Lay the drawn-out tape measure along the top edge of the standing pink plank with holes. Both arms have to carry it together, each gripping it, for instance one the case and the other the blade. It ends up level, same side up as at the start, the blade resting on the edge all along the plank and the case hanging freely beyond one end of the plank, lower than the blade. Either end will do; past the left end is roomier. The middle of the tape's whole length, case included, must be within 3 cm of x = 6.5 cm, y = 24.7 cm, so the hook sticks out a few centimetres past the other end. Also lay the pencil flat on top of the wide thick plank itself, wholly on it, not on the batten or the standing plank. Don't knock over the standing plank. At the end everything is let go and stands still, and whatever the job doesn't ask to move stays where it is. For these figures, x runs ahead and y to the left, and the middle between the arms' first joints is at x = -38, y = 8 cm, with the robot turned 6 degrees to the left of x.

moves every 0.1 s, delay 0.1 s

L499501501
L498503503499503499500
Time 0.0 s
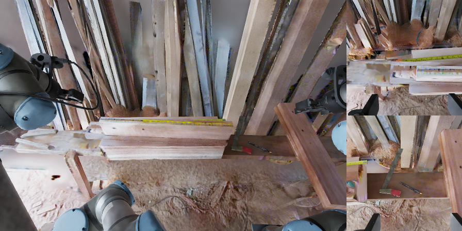C549 R626624363503589545600499494088 L406619370498587549600503499088

L496506507497506499500
L493509511495509498500
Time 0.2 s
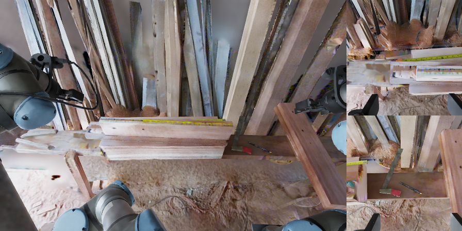C549 R626624363503589545600499494088 L406619371499587549600503497088

L491512515494511497500
L489516518494514496500
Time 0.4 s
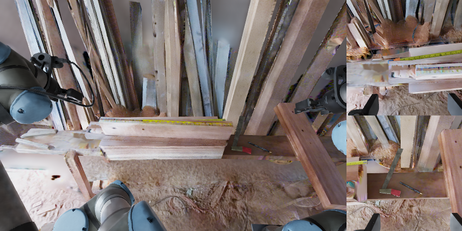C549 R626624363503589545600499494088 L404621373503589546600501491088

L487520521494517495500
L485523524493519494500
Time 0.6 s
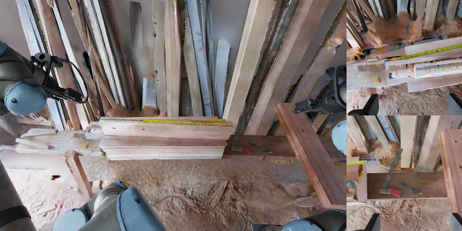C549 R626624363503589545600499494088 L402624376510590542598498481088

L483526525493521493500
L483530527494522491500
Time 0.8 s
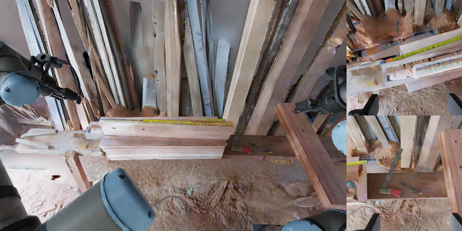C549 R626624363503589545600499494088 L399630382520592534594492466088

L482534527496523490500
L481537528497524488500
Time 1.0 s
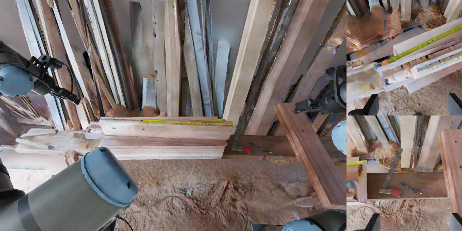C549 R626624363503589545600499494088 L396634385528591529589486456088

L480540528499524487500
L480543528500524485500
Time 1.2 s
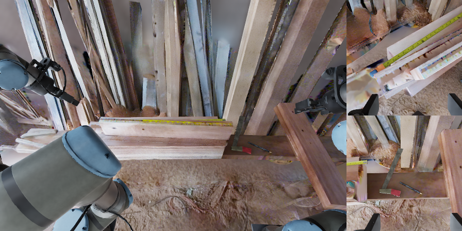C549 R626624363503589545600499494088 L393641390539589522580479444088

L480546527502523484500
L480549526504522482500
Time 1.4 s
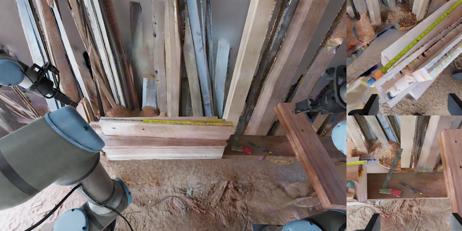C549 R626624363503589545600499494088 L389649395551585516568472432088

L481552525506521481500
L482554523507519481500
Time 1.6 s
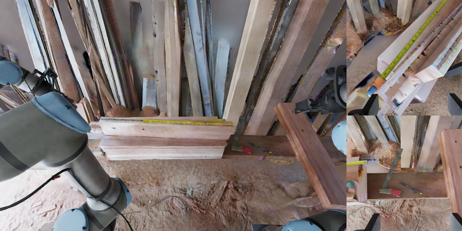C549 R626624363503589545600499494088 L385659400562578510554467423088

L484554521508518481500
L485555519510515481500
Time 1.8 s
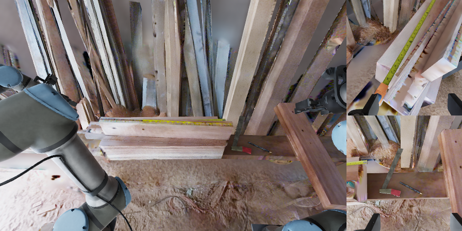C549 R626624363503589545600499494088 L382671405574567504536465414088

L487555517511513481500
L488555514511510482500
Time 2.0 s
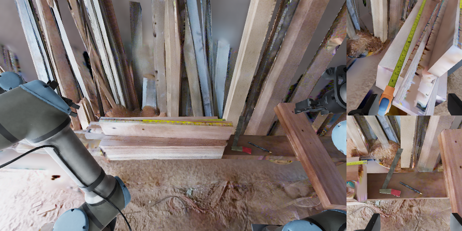C549 R626624363503589545600499494088 L379681408582557502524468409088

L490553512511509483500
L492551510511507484500
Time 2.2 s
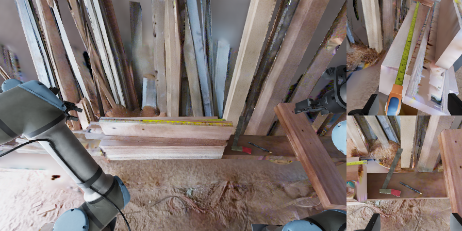C549 R626624363503589545600499494088 L378688410586550500517471406088

L494548508511506485500
L495544506509504487500
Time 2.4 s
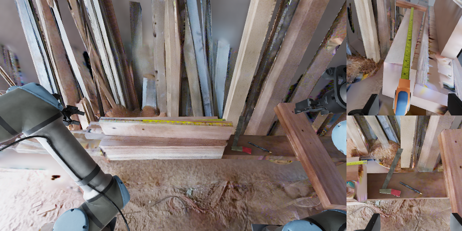C549 R626624363503589545600499494088 L376700412592539500509478403088

L496540505508502489500
L497534504507501490500
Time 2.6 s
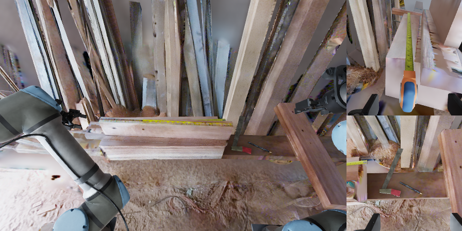C549 R626624363503589545600499494088 L376706413594534499506481402088

L498528503507501492500
L499520502505501494500
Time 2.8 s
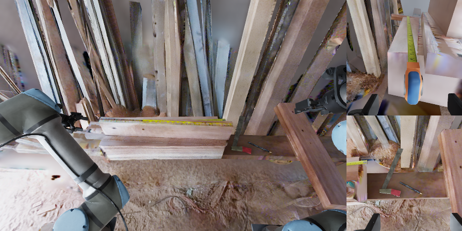C549 R626624363503589545600499494088 L375712413596528500505485401088

L500512501503500497500
L500505500
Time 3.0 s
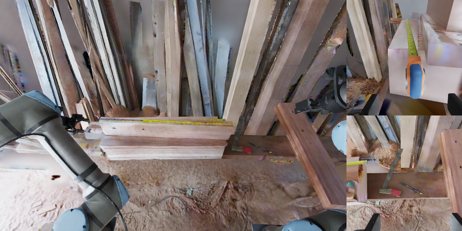C549 R626624363503589545600499494088 L375715414597525501504488401088

hold
hold
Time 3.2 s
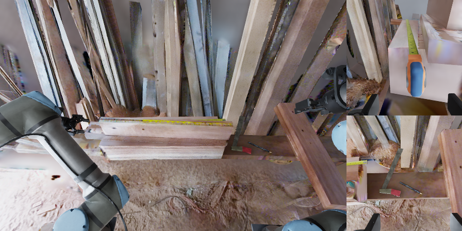C549 R626624363503589545600499494088 L375716414597524501504489401088

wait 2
R499501502500499500500
R496503507498496498500
R491506516496491496500
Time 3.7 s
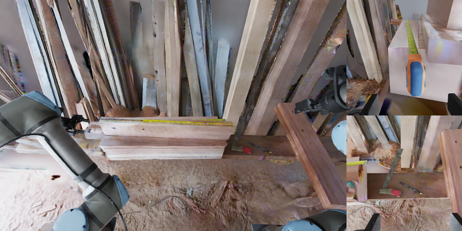C549 R626624364503589545600499496088 L375716414597524501504489401088

R486509524495486494500
R482513532494482493500
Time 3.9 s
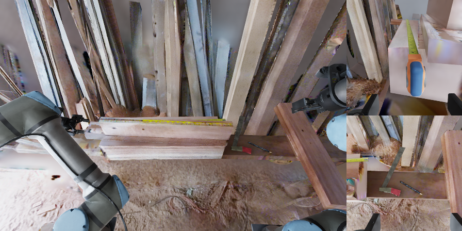C549 R624626367503590543600496502088 L375716414597524501504489401088

R477517538492478492500
R473523544490474492500
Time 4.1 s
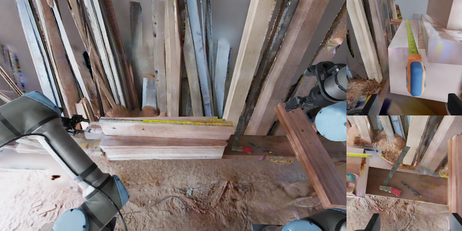C549 R621628373502592539599492514088 L375716414597524501504489401088

R469529548489471492500
R466536550489469492500
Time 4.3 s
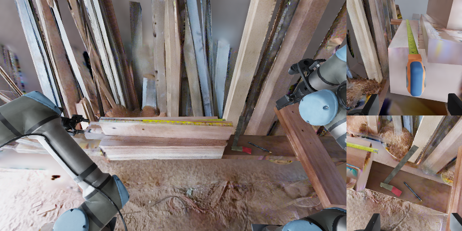C549 R616633381501594533594488531088 L375716414597524501504489401088

R464542551489468492500
R462548551489466492500
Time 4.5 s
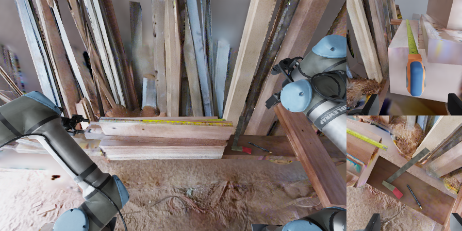C549 R608641392500597525583486554088 L375716414597524501504489401088

R461553549488466493500
R460558546488465495500
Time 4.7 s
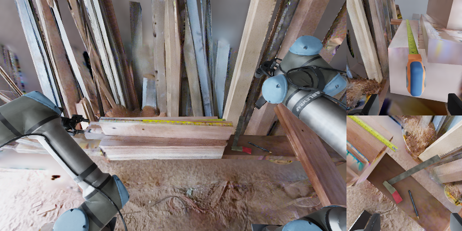C549 R603649399500598519572487568088 L375716414597524501504489401088

R462562542488466496500
R464564538488467497500
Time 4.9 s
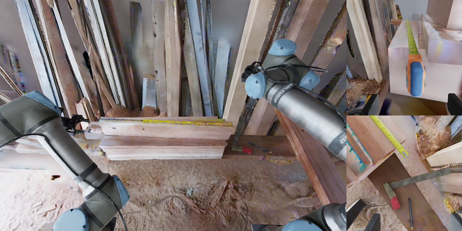C549 R595659407500599512555490583088 L375716414597524501504489401088

R466564533489469498500
R468562527489472499500
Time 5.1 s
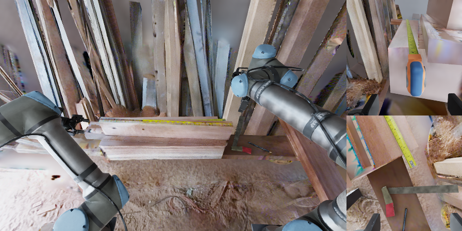C549 R589671414500600504536496593088 L375716414597524501504489401088

R472559522491475500500
R476552517492478500500
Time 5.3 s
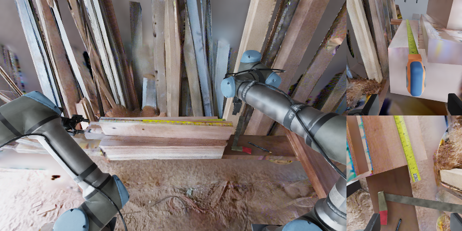C549 R582685419501600496516504599088 L375716414597524501504489401088

R481544512493482500500
R485533508495487500500
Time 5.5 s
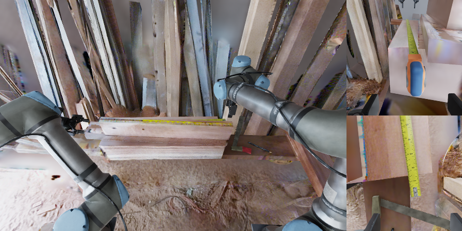C549 R579692421501600493506507600088 L375716414597524501504489401088

R491521505497492500500
R496509502499496501500
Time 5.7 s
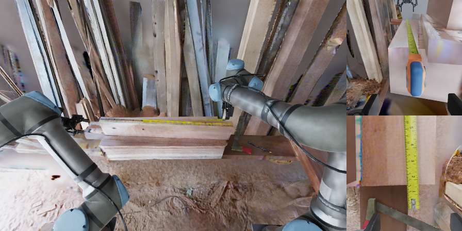C549 R577698423502599489497511599088 L375716414597524501504489401088

R498502501
hold
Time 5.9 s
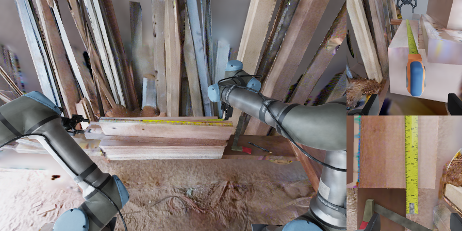C549 R576699423502599489496511599088 L375716414597524501504489401088

hold
hold
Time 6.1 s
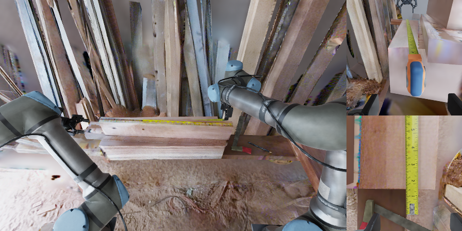C549 R576699423502599489496511599088 L375716414597524501504489401088

R501504500500500500466 L505501498500499497469
R501507500500500500466 L511502495500499495469
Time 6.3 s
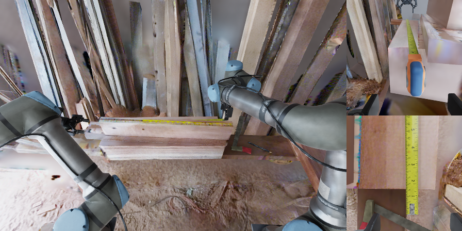C549 R576699423502599489496511599088 L375716414597524501504489401087

R501510500500499500467 L514502493500498494470
R501510500500499500483 L513501494500499494486
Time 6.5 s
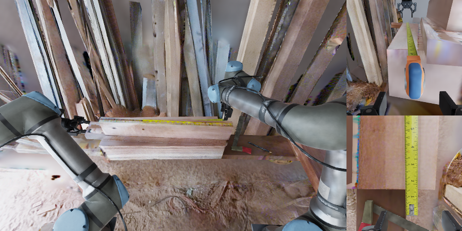C549 R576700423502599489496511599063 L377716413598520502504489401063

R501508500 L509500496500499496500
R501507500499500500488 L509500499
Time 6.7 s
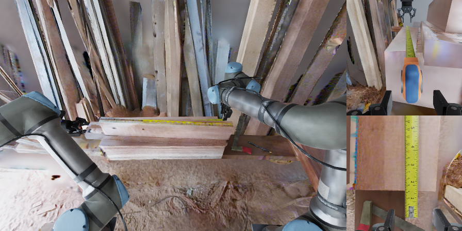C549 R576702423502599489495511599054 L380716411599517503505489401057

R501507499499500500488 L510501500
R501508499500500500488 L511500501
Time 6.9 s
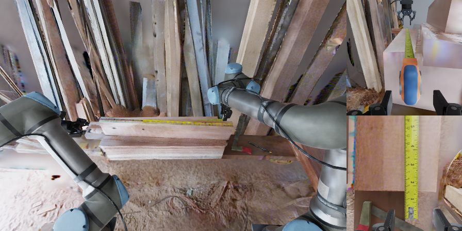C549 R576703423502599489495512599043 L382717411599516503505489401057

R501507499 L509500501
R500507499 L508500501
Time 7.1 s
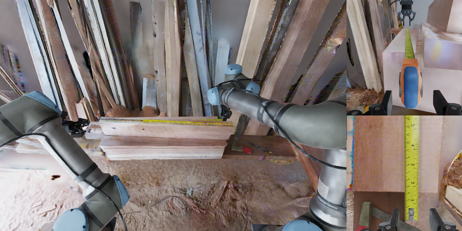C549 R577704423501599489495511599042 L383717411599516503505489401057

R500506499 L507500501
R500506499 L507499501
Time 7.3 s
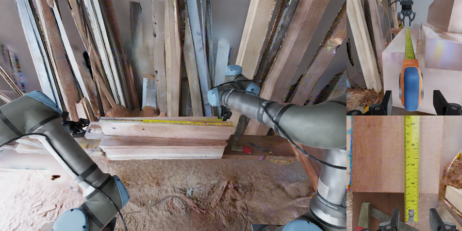C549 R577705423501599489495511599042 L384718411599516503505489401057

R500504499 L505499501
R500504500 L505498501
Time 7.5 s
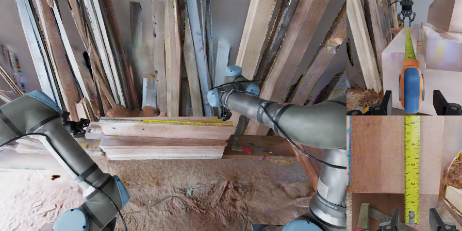C549 R577706423501599489495511599042 L386718411599516503505489401057

R500504500 L504498500
R500504499 L505498501
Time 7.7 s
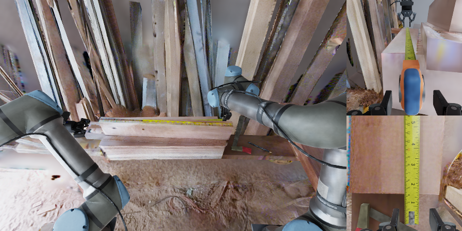C549 R577706423501599489495511599042 L386718411599516503505489401057

R500504499 L504498501
R500503499 L505498501
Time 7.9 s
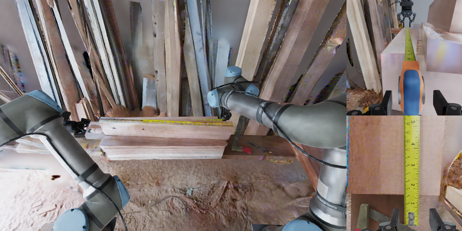C549 R577707423501599489495511599042 L387718411599516503505489401057

R500503500 L504498500
R500503499 L504499501
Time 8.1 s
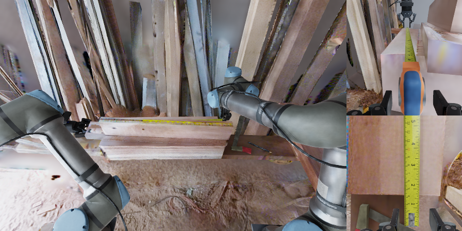C549 R577707423501599489495511599042 L388718411599516503505489401057

R500503499 L503499501
R500503499 L503498501
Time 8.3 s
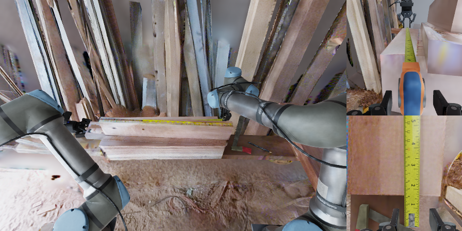C549 R577708423501599489495511599042 L388718412599516503505489401057

R500503500 L503498500
R500503500 L503498501
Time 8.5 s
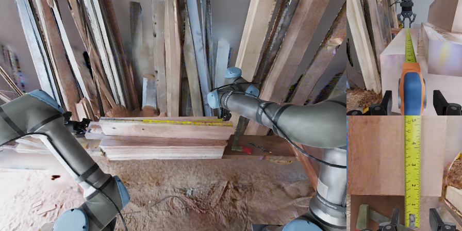C549 R577708422501599489495511599042 L389718412599516503505489401057

R500503500 L503498501
R500502499 L503498501
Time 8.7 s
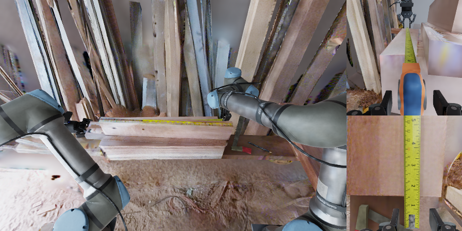C549 R577708423501599489495511599042 L389718412599516503505489401057

R500503499 L503498500
R500502499 L503498500
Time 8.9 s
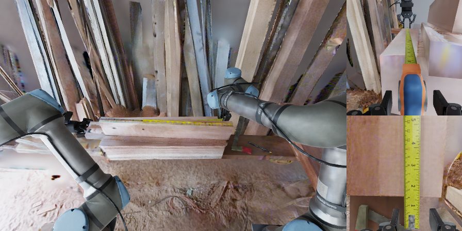C549 R577709422501599489495511599042 L390718412599516503505489401057

R500502500 L503498501
R500502500 L503498501
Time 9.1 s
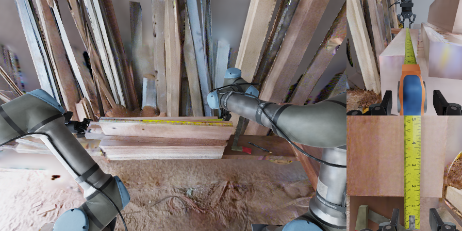C549 R577709422501599489495511599042 L390718412599516503505489401057

R500502500499500499460 L502499501500500500460
R500502499499500499460 L501499500500500500460
